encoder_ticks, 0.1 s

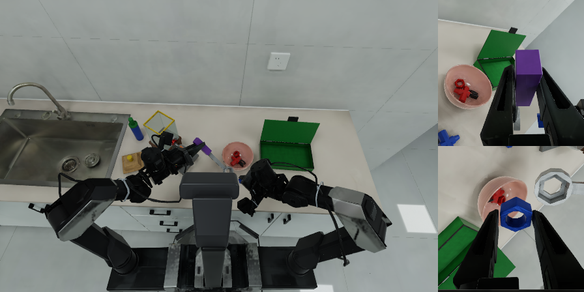R joints 54 79 -53 18 -15 -102, 229 -115 212, 49 43 -76, 38 68 63, 27. L joints -44 86 -40 -50 -5 -32, 314 47 324, 66 -75 -6, -56 -54 63, 18. Camera -95 -14 981, 52 -1 -85, 0 -100 1
2659,2942,1441,2257,1879,893,27,1546,3025,1596,1480,1986,1681,18

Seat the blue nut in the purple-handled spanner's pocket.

2689,2932,1449,2238,1871,905,0,1531,3020,1608,1478,1987,1654,0
